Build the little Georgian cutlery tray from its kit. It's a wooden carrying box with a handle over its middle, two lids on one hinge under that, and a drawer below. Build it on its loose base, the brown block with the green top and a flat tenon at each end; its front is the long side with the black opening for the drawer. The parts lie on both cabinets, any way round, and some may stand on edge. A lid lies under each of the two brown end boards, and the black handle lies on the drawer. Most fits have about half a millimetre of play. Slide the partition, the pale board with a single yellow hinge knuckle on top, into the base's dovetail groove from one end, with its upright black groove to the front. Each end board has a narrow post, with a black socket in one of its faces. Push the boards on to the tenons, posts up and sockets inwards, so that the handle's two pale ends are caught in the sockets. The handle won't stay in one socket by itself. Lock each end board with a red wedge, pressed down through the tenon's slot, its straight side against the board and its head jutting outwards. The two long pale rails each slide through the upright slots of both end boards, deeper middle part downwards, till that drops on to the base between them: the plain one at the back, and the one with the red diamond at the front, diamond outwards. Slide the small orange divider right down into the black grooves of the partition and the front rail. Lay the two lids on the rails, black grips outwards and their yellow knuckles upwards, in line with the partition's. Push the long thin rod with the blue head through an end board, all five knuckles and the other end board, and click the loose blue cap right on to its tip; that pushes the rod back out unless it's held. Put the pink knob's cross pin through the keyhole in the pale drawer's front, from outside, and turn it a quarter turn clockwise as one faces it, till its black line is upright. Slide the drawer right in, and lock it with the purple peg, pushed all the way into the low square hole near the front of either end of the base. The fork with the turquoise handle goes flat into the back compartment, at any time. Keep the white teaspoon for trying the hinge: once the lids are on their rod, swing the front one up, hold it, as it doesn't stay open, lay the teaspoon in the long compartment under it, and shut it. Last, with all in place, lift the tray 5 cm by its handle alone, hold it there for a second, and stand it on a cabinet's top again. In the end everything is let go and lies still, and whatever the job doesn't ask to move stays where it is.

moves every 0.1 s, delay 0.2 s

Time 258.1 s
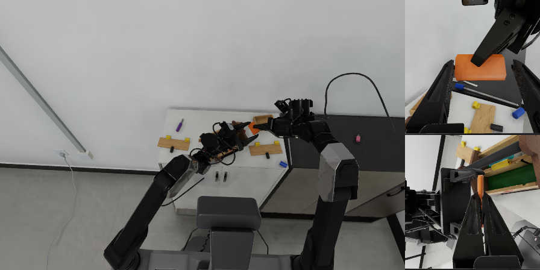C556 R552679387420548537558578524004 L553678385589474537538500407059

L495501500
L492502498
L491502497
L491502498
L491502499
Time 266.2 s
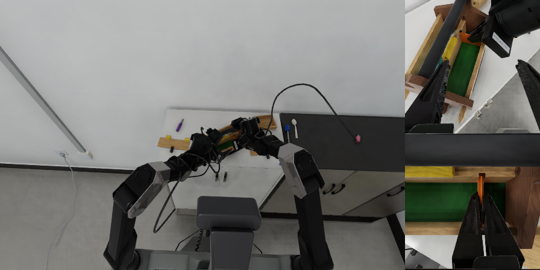C556 R539718397469576557588500547007 L525694376563544564571499430069

R501497500
R501498500
R501498500
R504482491
R507467483502500500500
R513464475505503501500
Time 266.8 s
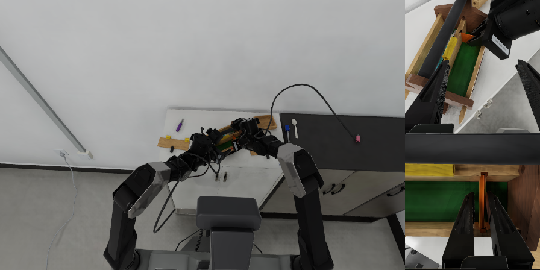C556 R540718396469577556588500548015 L525694376563544564571499430069

R516467474507505503500
R516471471507505503500
R511477481506503502500
R517487486508505503519
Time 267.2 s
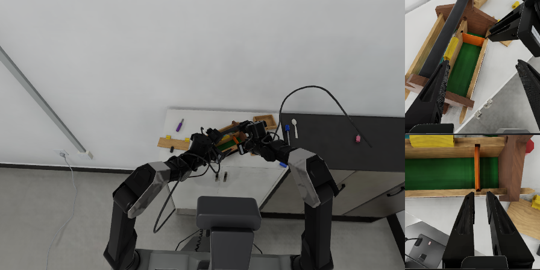C556 R545710387472575560590499543015 L525694376563544564571499430069

R527497489510508504519
R536506485508510503511
R527502491506508502500
R525503496507508503500
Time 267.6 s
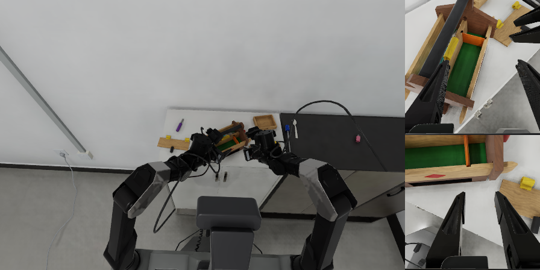C556 R552708380474569568593498536033 L525694376563544564571499430069

R529509499509509503500
R536516497508511502500
R527513497505508502500
R521511498505507502500
